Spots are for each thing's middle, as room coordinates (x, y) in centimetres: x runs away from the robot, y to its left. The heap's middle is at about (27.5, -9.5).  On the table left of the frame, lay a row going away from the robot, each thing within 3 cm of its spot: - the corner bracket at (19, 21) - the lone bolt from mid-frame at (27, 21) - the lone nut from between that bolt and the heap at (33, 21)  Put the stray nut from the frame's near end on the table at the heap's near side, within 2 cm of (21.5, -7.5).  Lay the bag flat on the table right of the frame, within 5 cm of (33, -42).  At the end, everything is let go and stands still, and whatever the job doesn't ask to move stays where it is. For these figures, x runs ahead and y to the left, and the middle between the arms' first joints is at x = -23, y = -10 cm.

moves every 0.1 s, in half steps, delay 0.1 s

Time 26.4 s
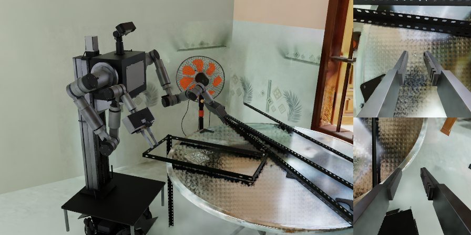C520 R475670622552579466444502417029e420675646 L576689747553581524543499410024e498659777

R503500503e503498501
R513506508503502501500e506498506
R527512516508504504500e511494513
R539518526512506504500e517492517
R551524535513506506500e519490523
R559530545513506508500e520488527
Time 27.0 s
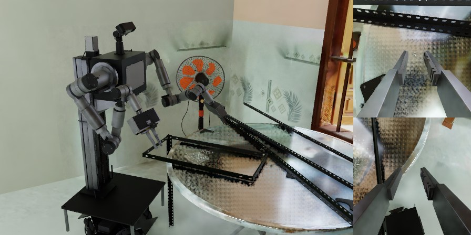C520 R481673625548582469441505420029e422674648 L576689747553581524543499410024e498659777

R563534556513508508500e522484530
R566538565512508509500e523482534
R564540572510508509500e524480536
R563542579508510510500e524478538
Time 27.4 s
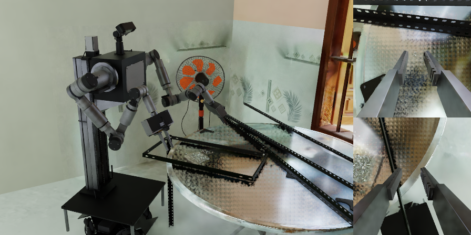C520 R494681638541588475435508424029e426671655 L576689747553581524543499410024e498659777

R558544585506510511500e524476538
R553546587503508509500e522476539
R544544586501506508500e517476536
R534544583498506507500e515476535
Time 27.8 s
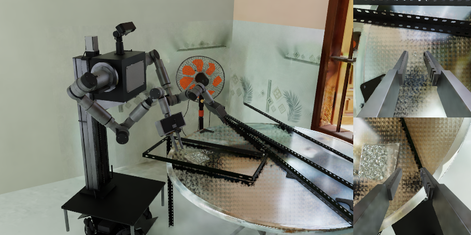C520 R506691655532591475429506430029e431666662 L576689747553581524543499410024e498659777

R528542579497506503500e514476533
R521538571495506504500e511478530
R515534560495504504500e512478528
R512528551494504500500e508482523
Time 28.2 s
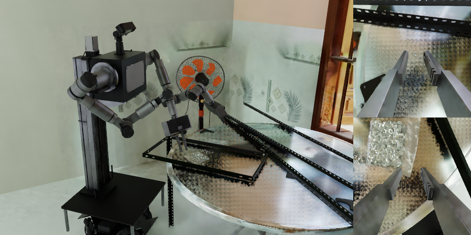C520 R511700671527592471425501434029e434661669 L576689747553581524543499410024e498659777

R506524540496504499500e505486519
R504516528496502501500e503488514
R502508516e503492508
R502502506e501498502
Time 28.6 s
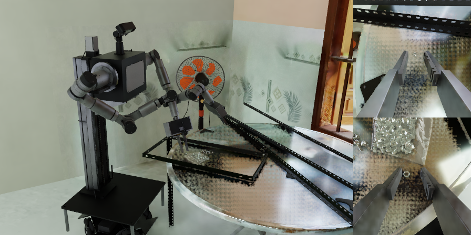C520 R512704678526591467424499435029e435658673 L576689747553581524543499410024e498659777

hold
hold
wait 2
R501502502
R503504501
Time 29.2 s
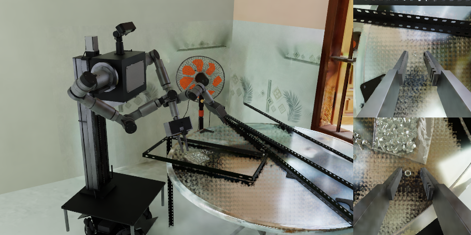C520 R512705679526591467424499435029e435658673 L576689747553581524543499410024e498659777

R503506501
R503506501
R503504503e509504484
R505504502e510504481
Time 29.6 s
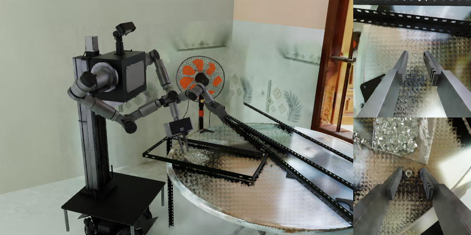C520 R513705679527591467424499435029e435658673 L576689747553581524543499410024e498659777

R504504499
R502506499
R503506501499500498500
R503504501
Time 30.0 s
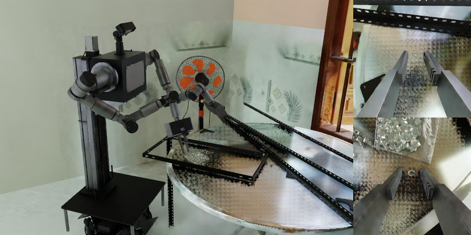C520 R514706680527591467424499435029e437658671 L576689747553581524543499410024e498659777

R500504500e507502485
R500506500e508504482
R501506497
R500506500
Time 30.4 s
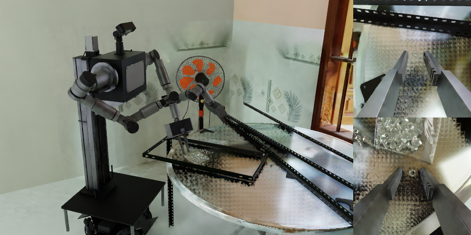C520 R514707680527590467424500435029e438658669 L576689747553581524543499410024e498659777

R500506500
R500508500
R500500500
R500500500
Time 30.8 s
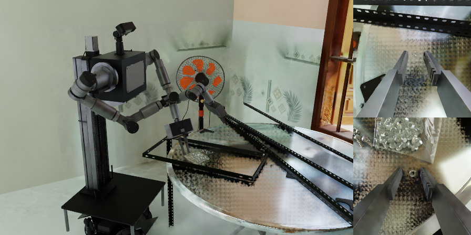C520 R514708680528590467424500435028e438658669 L576689747553581524543499410024e498659777

R498502501
R498498501
R498496501
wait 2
R500502500500500500494
R500504500500500500494
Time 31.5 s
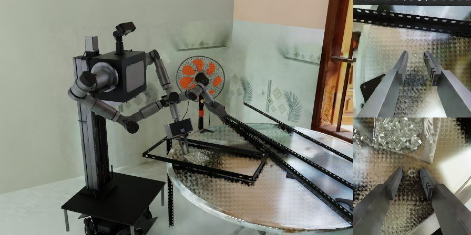C520 R514708680527590467424499435027e438658669 L576689747553581524543499410024e498659777

R500502500500500500480
R500500500500500500482
R500500500500500500492
R500500500500500500495
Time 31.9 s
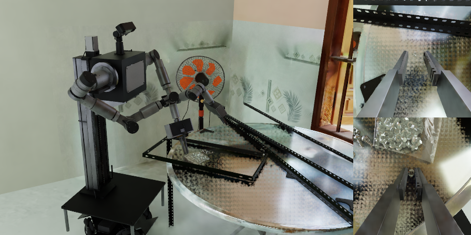C520 R514708680528590467424500435011e438658669 L576689747553581524543499410024e498659777

R500500500500500500495
R500500500500500500495
R500484500
R500470500
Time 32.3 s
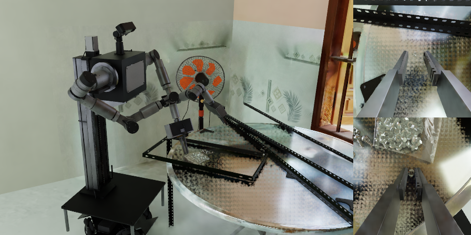C520 R514707680527590467424500435011e438658669 L576689747553581524543499410024e498659777

R500478500
R500494500e510496492
Re507498491
hold
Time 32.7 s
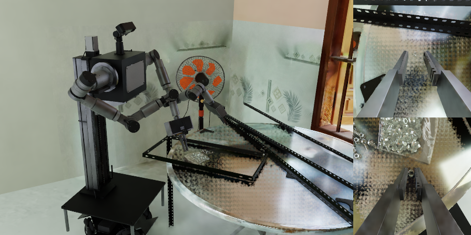C520 R514704680527590467424500435011e439658669 L576689747553581524543499410024e498659777

hold
hold
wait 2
R523500515501486502490e513488502
R571498551501458502490e536466504
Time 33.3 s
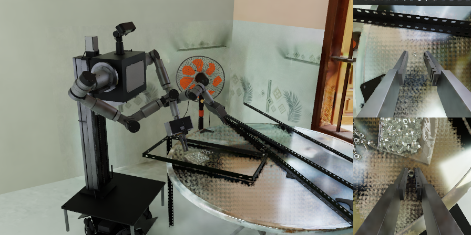C520 R515704680528590467425499434011e440657668 L576689747553581524543499410024e498659777

R601496574500442500490e549448506
R578494563501454497490e538456505
R534494528501480497490e516480503
R506498506
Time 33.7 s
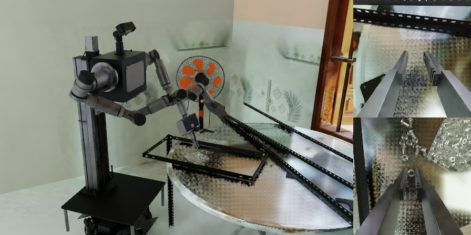C520 R530704691536590478450499413011e447650669 L576689747553581524543499410024e498659777

hold
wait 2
R502502499
R502506499498502501490
R500514500
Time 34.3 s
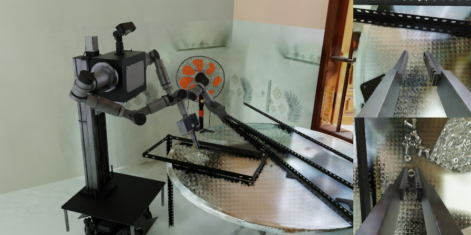C520 R530704692536590478451499413011e447649669 L576689747553581524543499410024e498659777

R500520500
R500516500
R500510500
R500506500500500500514
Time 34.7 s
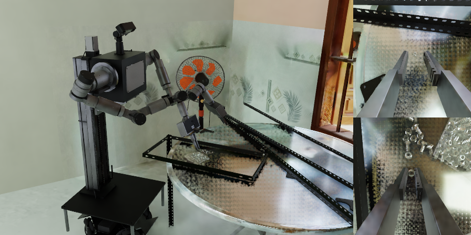C520 R530707692536591478450499413011e447649669 L576689747553581524543499410024e498659777

R500502500500500500514
R500500500500500500509
hold
hold
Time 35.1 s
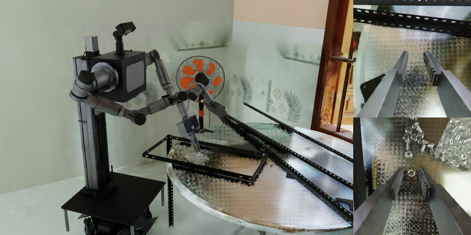C520 R530707693536591478450499413024e447649669 L576689747553581524543499410024e498659777

hold
R500486500
R502470499
R500458477503516503521
R497452456506530506521
R499470473503520503512
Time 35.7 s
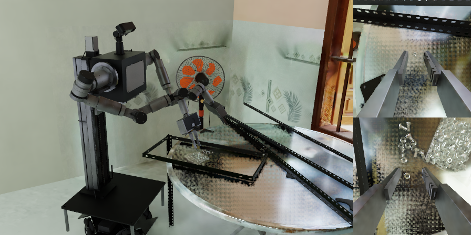C520 R530701689533591476444499417039e449647669 L576689747553581524543499410024e498659777

R500492494
hold
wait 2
R498506452504518505500e509502478
R492510365510554511500e523506439
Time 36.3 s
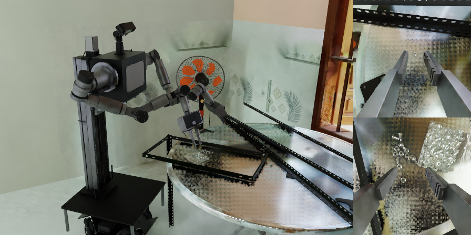C520 R530699686530592475437500422045e451645667 L576689747553581524543499410024e498659777

R489508345510560511500e524506430
R493502422506530504500e511504464
R498500484503506501500
hold
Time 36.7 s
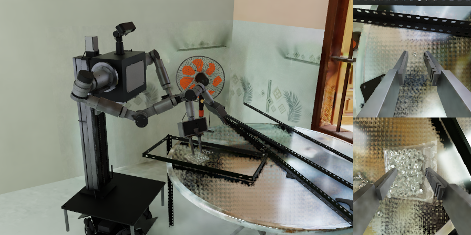C520 R528700664517595474417499444045e454646658 L576689747553581524543499410024e498659777

hold
hold
R502510499
R504520501
R503524501
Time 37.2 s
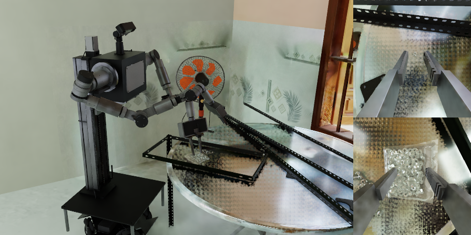C520 R529701664517595474417499444045e454646658 L576689747553581524543499410024e498659777

R500526500
R500518500
R500510500
R489506506500508500500
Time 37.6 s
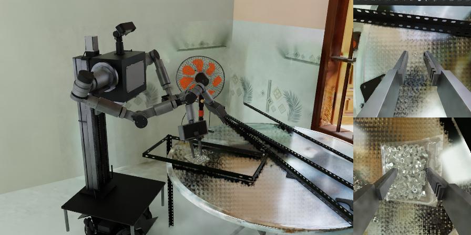C520 R529705665517595474418499443045e453647658 L576689747553581524543499410024e498659777

R480502509503514501500
R474502511504516501500
R472502512504516501500
R472502512505516502500
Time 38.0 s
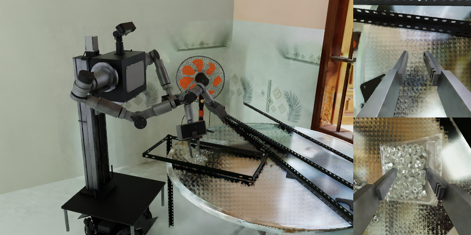C520 R526705666516595474413501451045e452648659 L576689747553581524543499410024e498659777

R474504511505516502500
R474504511505516502500
R472502512505516502500
R472502512504516501500
